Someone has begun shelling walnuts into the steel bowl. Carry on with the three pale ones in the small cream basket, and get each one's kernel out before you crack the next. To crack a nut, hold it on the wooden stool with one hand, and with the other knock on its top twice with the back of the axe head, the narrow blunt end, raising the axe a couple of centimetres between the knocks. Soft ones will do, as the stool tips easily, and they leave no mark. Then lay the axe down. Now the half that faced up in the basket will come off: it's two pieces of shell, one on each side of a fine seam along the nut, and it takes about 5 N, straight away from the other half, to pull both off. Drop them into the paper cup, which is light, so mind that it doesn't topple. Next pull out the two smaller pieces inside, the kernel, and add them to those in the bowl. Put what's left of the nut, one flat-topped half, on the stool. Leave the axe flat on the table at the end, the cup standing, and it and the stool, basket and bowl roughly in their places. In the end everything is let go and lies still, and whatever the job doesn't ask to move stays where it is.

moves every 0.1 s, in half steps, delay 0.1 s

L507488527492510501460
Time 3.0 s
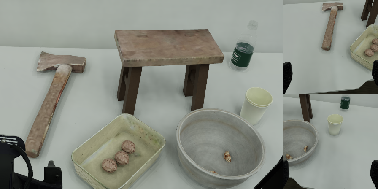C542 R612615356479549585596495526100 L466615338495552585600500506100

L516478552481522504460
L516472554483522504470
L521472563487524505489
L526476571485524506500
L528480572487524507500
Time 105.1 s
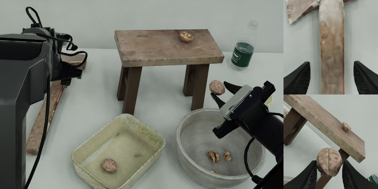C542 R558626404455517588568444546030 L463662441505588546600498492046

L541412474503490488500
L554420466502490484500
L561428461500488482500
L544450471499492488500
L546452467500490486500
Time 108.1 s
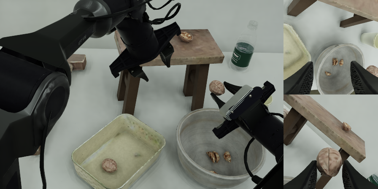C542 R558626404455518588569444546031 L524617404541585533577449538045

L589474474486500482500
L567480479489500487500
L570486484489500489500
L578490487489500487500
L588492486489500487500
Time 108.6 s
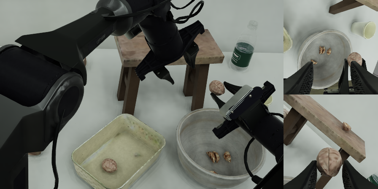C542 R558626404455518588569444546031 L536615402546584527573447543045

L568492486491500489500
L551502498495502491500
L541510509499502494500
L539514514
L536510516505502494500
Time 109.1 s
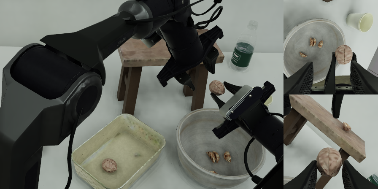C542 R558626404455518588569444546031 L547619401549585522571447546045

L534504516505502494500
L531498514505502492500
L529496511505500492500
L529496511505502492500
L529496511507502495500
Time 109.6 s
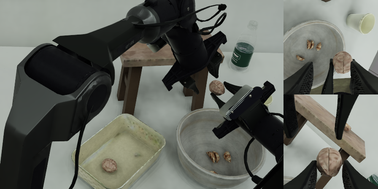C542 R558626404455518588569444546031 L549622403549584522571447546045

L529496511505502494500
L525492507505502494500
L520488504505502494500
L516486504505500494500
L516484504505500494500
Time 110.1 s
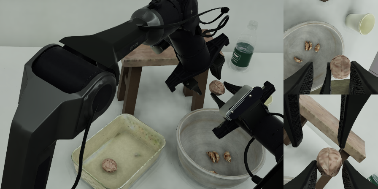C542 R558626404455518588569444546031 L551624405549584522571447546045

L516484504505500494500
L516486502507502495500
L514488502504502496500
L508492501
L504496500
hold
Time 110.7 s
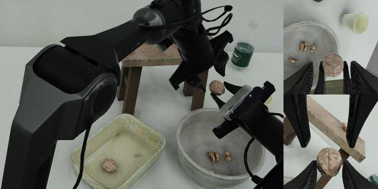C542 R558626404455518588569444546031 L553622405551583524570444545045

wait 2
L504506500498500498500
L508510503
L509512505498498498500
L509514507
L507514507
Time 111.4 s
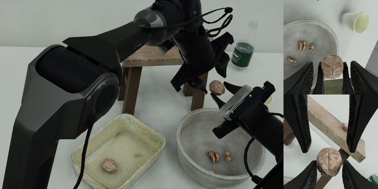C542 R558626404455518588569444546031 L554623405552582523569444546045

L507512507
L506506505
L504504502
L502500502
hold
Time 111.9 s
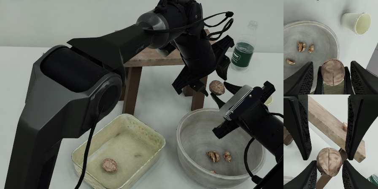C542 R558626404455518588569444546031 L555625406552582523569444546045

hold
L500498502500500498471
L500500502500500498471
L500500502500500500485
L498500502500500500490
L498500502500500500490
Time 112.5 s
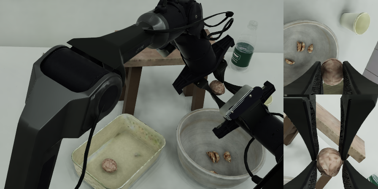C542 R558626404455517588569444546031 L555625406552582523569443546027

L498500502500500500490
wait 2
L496496500
L492490497
L492488495
L491484493
L489480491
L487478490
L485474488
L485470486
R504504500 L485470486
R504504500 L485468486
R504506500 L483466486
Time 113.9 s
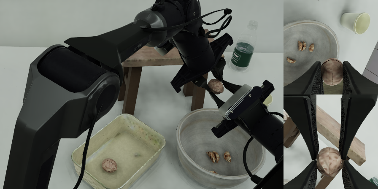C542 R557625404454516587568444546031 L554624406552582523569444546027

R506508501 L483464486
R506508501 L485468486
R506508501 L487470487
L491482491
R500496502 L491490493
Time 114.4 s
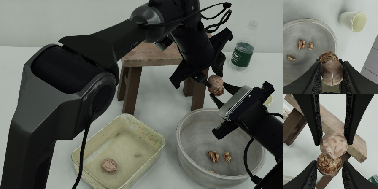C542 R557627404454518587568444547031 L553620405553582523568443545027

R500496502 L491490493
R500496500 L493490493
R500496500 L493492493
R500496500 L494496497
R500496500
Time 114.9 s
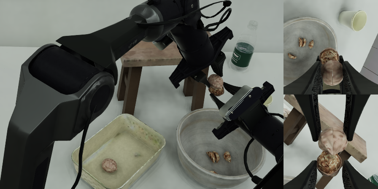C542 R558627404455518587568444547031 L553619404553582523568443546026

hold
hold
hold
hold
R524498519500508500490
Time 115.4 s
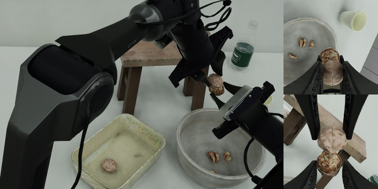C542 R558626404455518587568444547031 L552619404553582523569443545026

R548498538500518500490
R563500547500522500490
R569498546500524500490 L509508511509504505490
R573498546500526502490 L519516524519510508490
R572498542500524500490 L526520533525512511490
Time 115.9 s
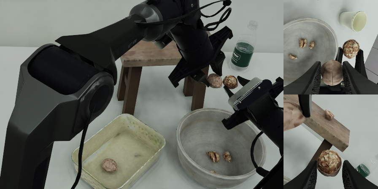C542 R570626412468518593575444536031 L552619405551582525570444544026

R576498541500524500490 L538522538529516511490
R578498539500526500490 L542522537529518509490
R577498535500524502490 L542518537529518509490
R579498531500524502490 L542516535531518510490
R581498529500526502490 L545516533531518510490
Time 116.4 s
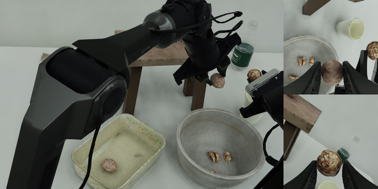C542 R585627420484518597580444523031 L557623411548582533577443528026

R577498527500524502490 L545516531531518510490
R580498523500524502490 L547514529531520510490
R584498522500526500490 L549512528531520510490
R582498519500524500490 L549512526529520509490
R583498513500524500490 L549512526529520509490
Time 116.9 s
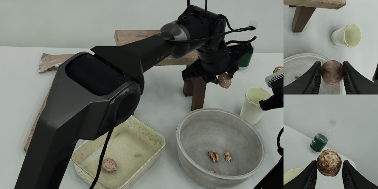C542 R602627425502518598583444508031 L563627417546578542584446508026

R585496512500526502490 L552512524531520510490
R581498509500524502490 L552510524531520510490
R584498505500524500490 L554510522531520508490
R586496502500524500490 L554510522531522508490
R582496501502524500490 L554510520529522507490
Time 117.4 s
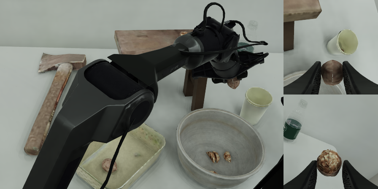C542 R622627427523519596583444491031 L572630422546573551588454487026

R583496495500524500490 L556510518531522508490
R583496493502524500490 L558512519531522508490
R583496491500524500490 L558512519531520508490
R555496494502516502490 L564516521535524510490
R525498497500508502490 L570520524539526510490
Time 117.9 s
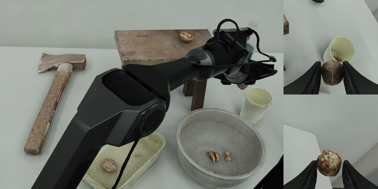C542 R638627425537519591580444479031 L579633426548567557588463470026

R506496501 L575526529543528511490
L577530531543528511490
R500496502 L571532528541526511490
R500496504 L562530525537522508490
R500496502 L552526520532520506490
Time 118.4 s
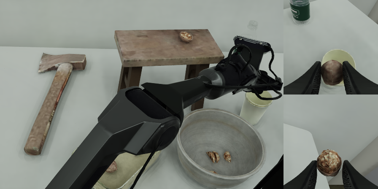C542 R639627425539519590580444477031 L592640433552555565583483447026

R500496502 L539514510522516502490
L534512504520514502490
L532508504518512502490
L532508504518512502490
L530510499514510502490
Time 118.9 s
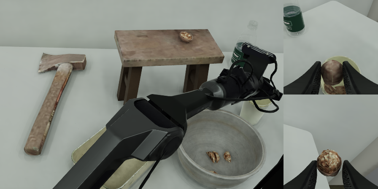C542 R639627425539519590580445477031 L595644436555549568580493440026

L530510497514510502490
L530510497514510500490
L530510497514512500490
L529508495510510499490
L523502493508508499490
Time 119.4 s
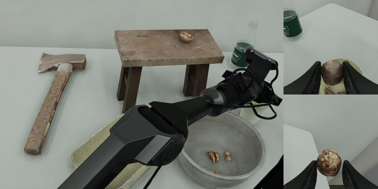C542 R639627425539519590580445477031 L598647438556546569578499437026

L519498492504506496490
L519498490504506496490
L517498490502506496490
L517498490502504496490
L515500492
